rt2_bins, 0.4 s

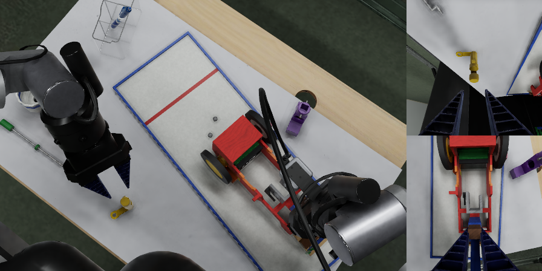R 367 -70 125, 7 34 -94, 98 -20 0, 20. L 183 229 110, -20 -46 -86, 92 -40 0, 37. Camera 146 -2 1197, 19 14 -97, 59 -81 0

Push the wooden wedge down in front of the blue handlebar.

0 128 127 121 128 128 128 255 128 128 128 128 128 128 161
